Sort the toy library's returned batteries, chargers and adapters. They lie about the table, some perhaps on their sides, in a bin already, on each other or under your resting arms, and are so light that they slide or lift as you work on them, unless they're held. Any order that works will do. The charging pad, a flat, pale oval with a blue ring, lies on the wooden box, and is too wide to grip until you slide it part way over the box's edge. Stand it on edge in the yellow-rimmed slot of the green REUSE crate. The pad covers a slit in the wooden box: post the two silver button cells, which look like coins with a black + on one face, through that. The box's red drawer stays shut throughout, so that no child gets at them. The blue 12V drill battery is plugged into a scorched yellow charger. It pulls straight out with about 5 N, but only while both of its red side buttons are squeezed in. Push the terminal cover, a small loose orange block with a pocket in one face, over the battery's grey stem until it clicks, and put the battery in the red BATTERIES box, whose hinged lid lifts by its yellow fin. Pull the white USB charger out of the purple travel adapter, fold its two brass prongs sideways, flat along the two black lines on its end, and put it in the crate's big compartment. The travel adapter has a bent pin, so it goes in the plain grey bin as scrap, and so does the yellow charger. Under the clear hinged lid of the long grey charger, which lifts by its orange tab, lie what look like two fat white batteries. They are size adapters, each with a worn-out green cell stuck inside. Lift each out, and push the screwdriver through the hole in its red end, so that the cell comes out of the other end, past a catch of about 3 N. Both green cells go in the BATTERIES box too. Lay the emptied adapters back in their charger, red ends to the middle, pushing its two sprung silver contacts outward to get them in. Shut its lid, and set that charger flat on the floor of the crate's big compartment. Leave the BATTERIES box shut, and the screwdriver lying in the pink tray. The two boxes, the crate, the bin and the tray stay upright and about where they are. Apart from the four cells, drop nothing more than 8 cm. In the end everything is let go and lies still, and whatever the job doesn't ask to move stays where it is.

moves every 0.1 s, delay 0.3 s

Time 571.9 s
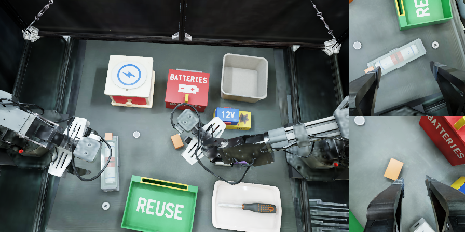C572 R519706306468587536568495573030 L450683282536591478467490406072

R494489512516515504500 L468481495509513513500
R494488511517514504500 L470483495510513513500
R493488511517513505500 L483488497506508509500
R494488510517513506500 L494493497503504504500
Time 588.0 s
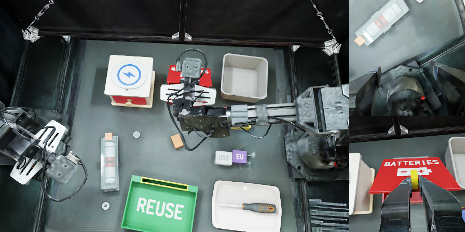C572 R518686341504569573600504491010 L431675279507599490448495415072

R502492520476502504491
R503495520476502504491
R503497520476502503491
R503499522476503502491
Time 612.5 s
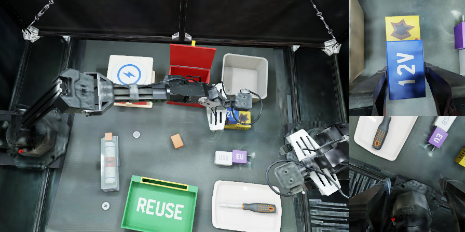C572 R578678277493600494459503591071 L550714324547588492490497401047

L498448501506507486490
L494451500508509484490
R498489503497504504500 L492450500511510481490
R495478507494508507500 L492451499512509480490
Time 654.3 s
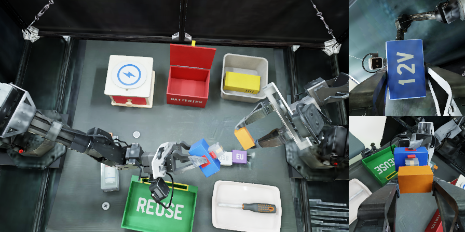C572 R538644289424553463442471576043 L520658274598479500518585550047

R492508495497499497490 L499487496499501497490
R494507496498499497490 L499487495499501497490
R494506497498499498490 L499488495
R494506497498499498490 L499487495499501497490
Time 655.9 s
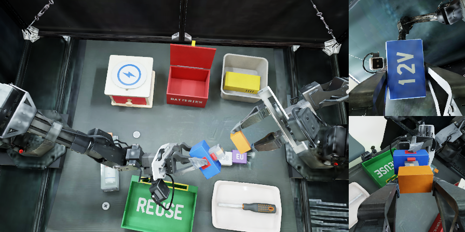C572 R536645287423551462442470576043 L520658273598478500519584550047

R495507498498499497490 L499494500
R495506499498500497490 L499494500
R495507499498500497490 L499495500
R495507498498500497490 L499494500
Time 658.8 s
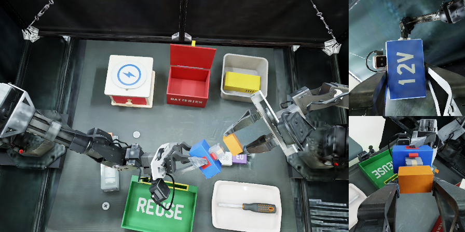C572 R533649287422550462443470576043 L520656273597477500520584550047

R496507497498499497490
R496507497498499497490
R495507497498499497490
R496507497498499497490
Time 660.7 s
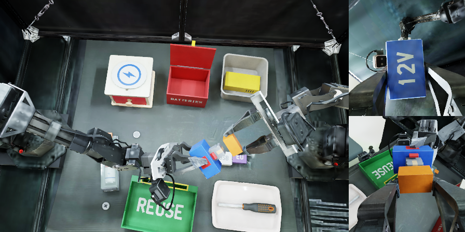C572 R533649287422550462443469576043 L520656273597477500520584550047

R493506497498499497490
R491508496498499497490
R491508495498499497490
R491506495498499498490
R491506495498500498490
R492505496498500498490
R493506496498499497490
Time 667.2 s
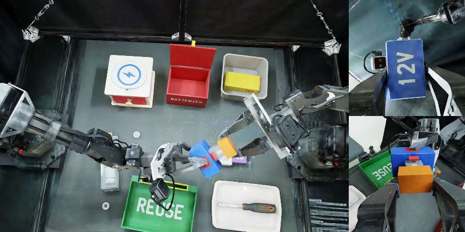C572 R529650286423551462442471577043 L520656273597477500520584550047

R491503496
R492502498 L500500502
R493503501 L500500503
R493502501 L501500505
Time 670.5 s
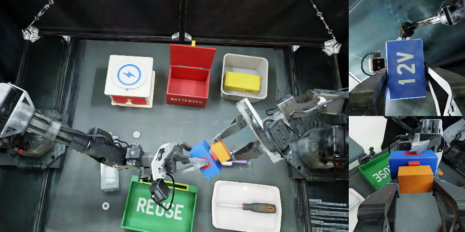C572 R526652283424552461442472576043 L520656273597478498520584550047

R495500501 L503496502
R496500501 L502497503
R495499501 L502497503
R495500501 L502497502
R496500501 L502496502
R495500502 L502496502
R495500502 L502497502
R496500500 L502497502
R496500500 L502498502
R495500501 L502498502
R496500501 L502496502
R496500501 L502497502
R495499500 L502497502
R495500501 L502497502
R496500501 L502496502499500499514
R495500501 L503496502499500499505
R495500501 L503496503
R496500501 L503497501
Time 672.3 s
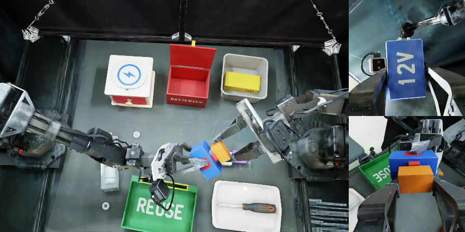C572 R526652283424552461442472576043 L520656273597478498520584550049

R496499500 L503497500
R496500500 L502498500
R496500500 L502498500
R496500501 L502498500
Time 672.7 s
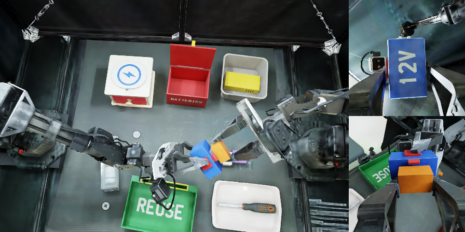C572 R526652283424552461442472577043 L520655273597477499521584550053

R496500500 L502498500
R496500500 L502498500
R496500501 L502498501
R496500501
R496500500
R496500500
R496500500
R496500500
R496501500
R496501500
R497501500
R497501500
R497501500 L500501498
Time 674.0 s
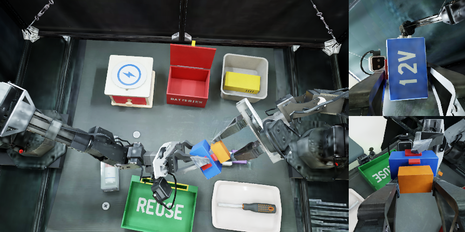C572 R526652283424551461442472577043 L521654274597477499521584549053

R497501500
R497500500
R497500500
R497500500
R497501500
R497501501
R497501500
R497500500
R497501500 L500502500500500501483
R497500500 L500502500500500501483
R497501500 L500500500501500500488
R497501500 L499501499501500500488
R497501500 L499501500501500500488
R497501500
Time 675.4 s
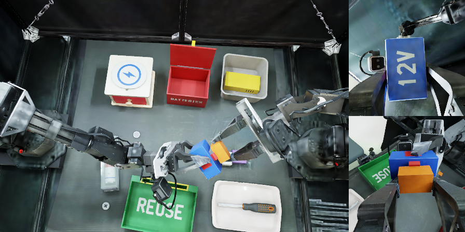C572 R526652283424551461442472577043 L521654274597477499521585549049

R497501500
R497501501
R497501500
R497501500
R497501501
R497501501
R497501500
R499499499 L499502496
R501498499500499501490 L498503494501501501490
R501497498 L498504493
R501497498 L497505491
R501497498 L496507489501502502490
R501497498 L495507487501503502490
R501497498 L496507487501503502490
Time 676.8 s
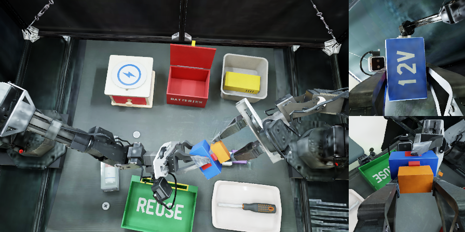C572 R526652283424551460442472576043 L521654274597477499520584550048

R501497498 L496507488501503502490
R501497498 L496507487501503502490
R501497499 L496507488501503502490
R500498499 L496507488501503502490
R500497499 L496507487501503502490
R500498499 L496507488501503502490
R501497499 L496507487501503502490
R501497499 L496508488501503502490
R501498499 L496507488501503502524
R501497499 L496507487501503502524
R500498500 L496507489501502502516
R500498500 L496508493
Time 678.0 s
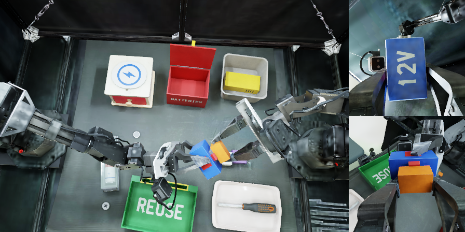C572 R526652283424551460442472576043 L521654273597477499521584550052

R500498499 L497508496
R500498500 L497507496
R502497501 L484511498501501503500
R505495503 L470516500501501504500
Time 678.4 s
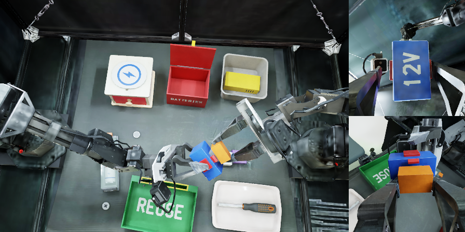C572 R526651283424551460441472576043 L520654271597477498521584549071

R505496510501501498490 L461518503501502508500
R504497518502502496490 L459520505500502512500
R502497518502502496490 L466520505500502513500
R498501527504503493490 L470521506499502515500
R493505535507504489490 L472524508499502517500
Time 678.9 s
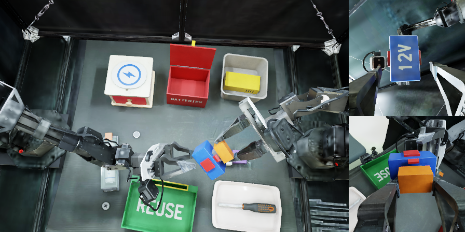C572 R528651283425552459440472575043 L513658272598481497518585550071

R491507535507505488490 L476524508500501516500
R491508537507505488490 L477525510499501517500
R490508538508505487490 L476527512499501518500
R491508537507505488490 L478526513500500517500
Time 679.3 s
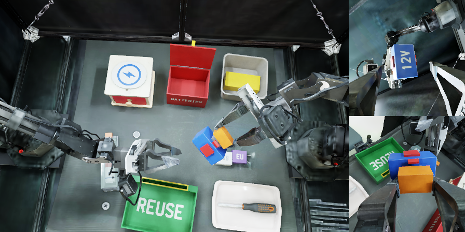C572 R528651293429562466440473575043 L502662275600498495504587549071

R491508538507504488490 L477527514499500517500
R491508540508504487490 L475529515499500519500
R492507537507505488490 L477528514499500517500
R492507538507505488490 L476529514498500518500
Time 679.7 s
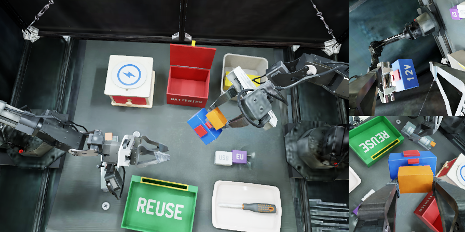C572 R525653305438574475439476576043 L495667278599516493489587548071

R491507539508505488490 L474531513498500519500
R492506538508505489490 L476529513498499517500
R492506538508505488490 L475530513497499517500
R492506541508505487490 L474532513496499519500
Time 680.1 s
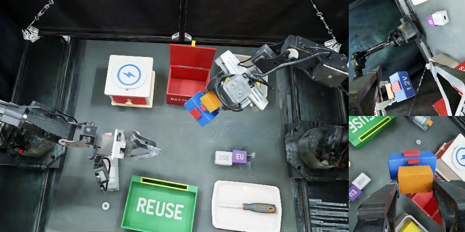C572 R523656316448584482439478576043 L489672282595531492476585546071

R493505538508505489490 L476530513497499518500
R493506539508505489490 L476529512496498518500
R493506540508505487490 L474530512496498519500
R494505538508505488490 L476529511496498518500
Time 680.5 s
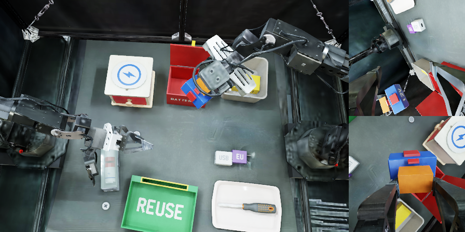C572 R521659330463593494439481577043 L482678287587549491459581543071

R494505538508505488490 L475530512496498519500
R494504541509505488490 L473530512494498520500
R496503532507504491490 L479524510495498516500
R499499519509481494490 L479522510494497517500
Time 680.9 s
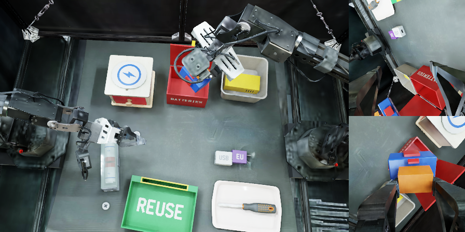C572 R518661343478597503440484578043 L475683291577563490444574538071

R501496508511458496490 L477523510493497519500
R501496503513445496490 L474526512490496522500
R502495503513442496490 L474526512489496523500
R502510502506464494490 L477524510489496522500
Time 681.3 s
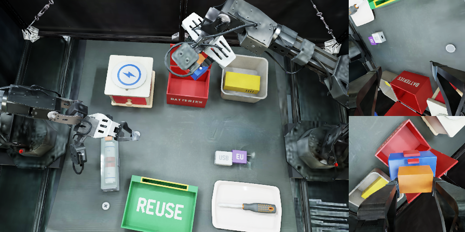C572 R516663351488599510428484567043 L468689295564576488431564533071

R504526502500487492490 L478523508489496521500
R504528502498498493490 L483518504491497515500
R504532501497500492490 L485516503492497513500
R504536501497501491490 L486516502491498513500
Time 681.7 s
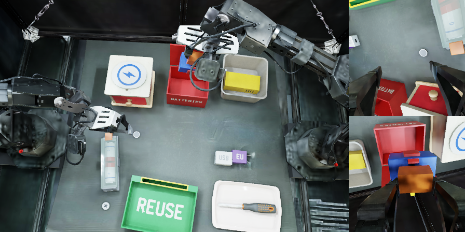C572 R513664350487598513402485514043 L462695300546587482416549522071

R505542501496501490490 L484516503490497515500
R505528501498500493490 L488513502492498511500
R505528502498501494490 L487513502491498512500
R504533502499501495490 L485515502489497514500
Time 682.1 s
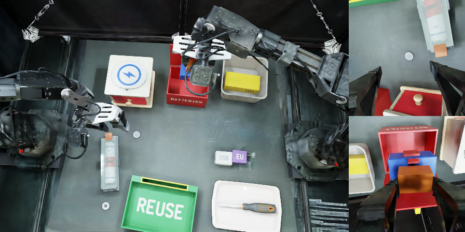C572 R513676350496600509401495513043 L459698303534591476409538515071

R504532501499501496490 L485514502490497513500
R505534501 L484515501488497514500
R504534502 L483515501486497516500
R504526501 L486512501488497513500
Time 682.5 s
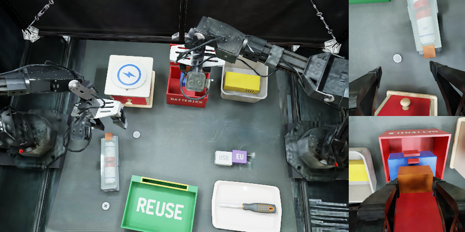C572 R513686350502600506401501513043 L456700305525592470405529510071

R505524501 L488511501489497511500
R505523501 L488510499489498510500
R504523501 L488510499489498510500
R505519502 L489509498490498509500
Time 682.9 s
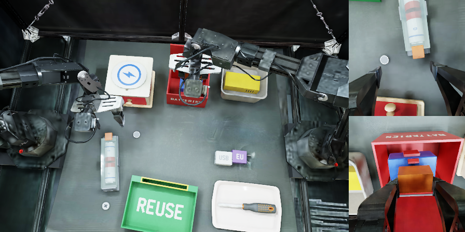C572 R513699350503600505401502513043 L453703308513591460401515502071

R505516501 L491510497491499507500
R505512501 L492511497492499506500
R505510501 L493510497493500505500
R505509501 L493509496494500505500
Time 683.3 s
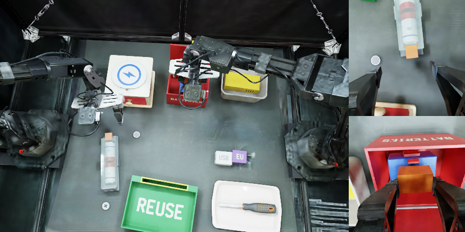C572 R513706350503600505401502513043 L451706309506588453400506498071

R505509501 L492510496494500504500
R505509501 L492510495493500504500
R505508501 L493509496494500504500
R506505501 L494507495495500504500
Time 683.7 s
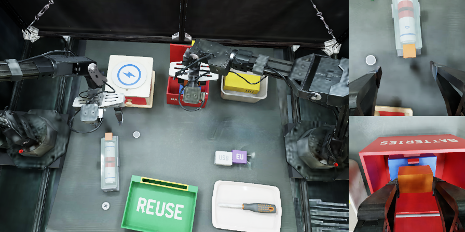C572 R513710350503600505401502513043 L450708310503586449400501496071

R505501501 L494504495496500503500
R505500501 L494503495496501502500
R505500501 L494503494496501502500
R505500501 L495503494496501502500
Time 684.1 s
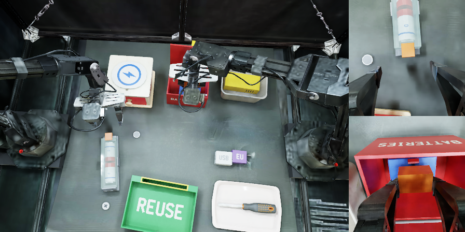C572 R513712350503600505401502513043 L450710311502585447400499495071

R505500501 L495503494496500502500
R505500501 L495503494496501502500
R504499501 L494503495497501502500
R502498501 L494503495497501502500
R501497501 L494503495497501502500
R500497501 L494503495497501502500
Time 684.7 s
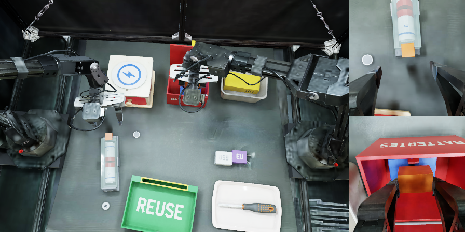C572 R514713350504600505401503513043 L450710311502585447400499495071

R501497501 L494503495497501502500
R500497501 L494503495497501502500
R501497501 L494503495497501502500
R501497501 L494503495497501502500
R500497501 L494503495497501502500
R501497501 L494503495497501502500
R500496501 L494503495497501502500
R500497501 L496503496497500502500
R501497501 L496502496
R500497501 L497502497
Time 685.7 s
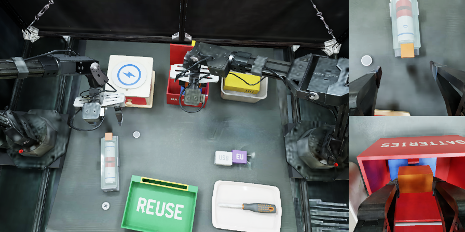C572 R514713350504600505401504514043 L450710311501584446400498495071

R500497501 L497501497
R500496501 L497501497
R500497501 L498501497
R500496501 L498501497
R500496501501500501519 L497507492499500501473
R500497501500500500519 L498512488499500500473
R501497502500500500514 L498516486499500501484
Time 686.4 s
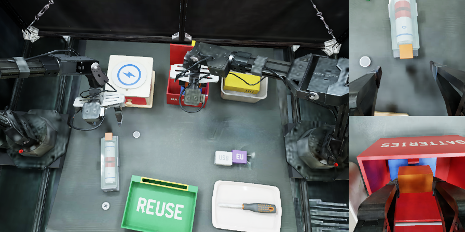C572 R514713350504600505401504514043 L449710310500583445400498495071

R500497501 L499515485
R500496501 L499515486
R499496501 L498514486
R499483501 L497510489
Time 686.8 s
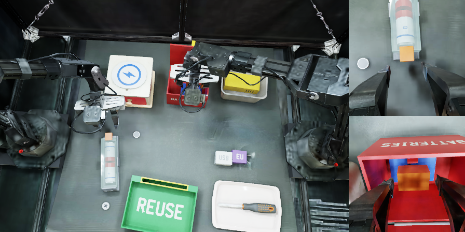C572 R514713350505600505401504514060 L449713309502583445400498494044

R499468501 L497506491
R498455502 L497503494
R497447502501500503500 L497502494
R497461502501500503500 L497502494
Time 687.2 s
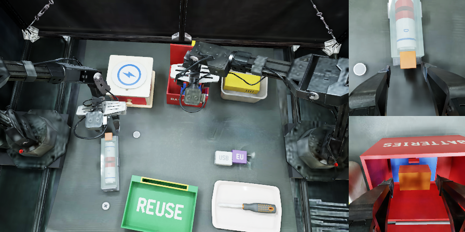C572 R515712350506600504401505514061 L450717306501583445400498494044

R499461500502499503500 L497502495
R501457497502497503500 L496502494
R501461497502497503500 L497502495
R507472485502492503500 L496502494
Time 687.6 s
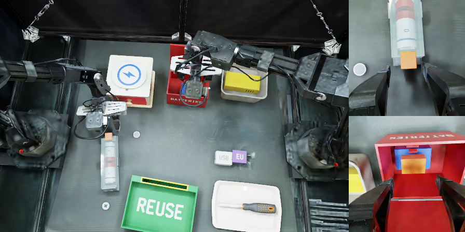C572 R515700350506600504401506514061 L450717306501583445400498494044

R512481473503487504500 L497502495
R513486470503486504500 L497502495
R514495466503485504500 L497502495
R517501467503485503500 L497502495
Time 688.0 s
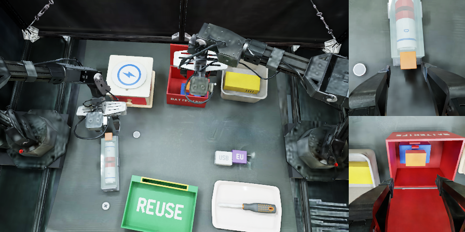C572 R517691348505600506401504510061 L450717306501583445400498494044

R517503468503485503500 L497502495
R511502478502489502500 L497502495
R509502481502491502500 L497501496
R510503484502492501500 L499500498
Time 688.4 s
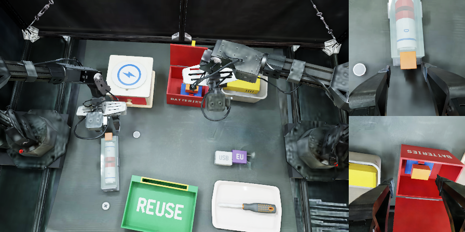C572 R522690336500600509400500493061 L450717306501583445400497494044

R508502483502492502500 L499500498
R506501485501493502500 L499500498
R506501487501494501500 L499500498
R505501489501494500500
